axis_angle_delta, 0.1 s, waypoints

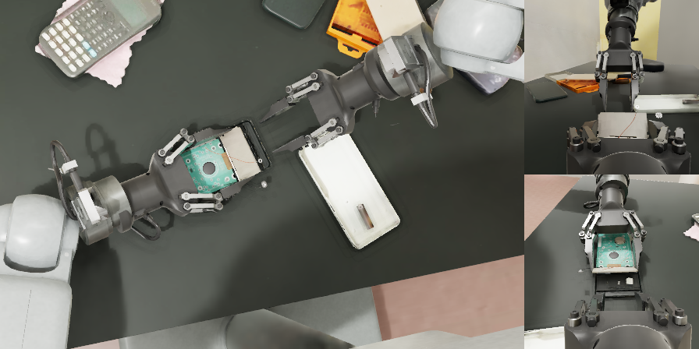R 331 -7 30, -17 69 -70, 97 24 0, 46. L 310 46 28, 26 -94 -21, -96 -27 1, 73. Camera 178 173 858, 12 -18 -98, -18 -97 16

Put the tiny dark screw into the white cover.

right position: 0.0 0.0 0.0; rotation: 0.82 0.21 0.54 0.2; gripper: 4.5
left position: 0.2 0.2 0.0; rotation: -0.89 -0.43 0.15 1.8; gripper: 6.9
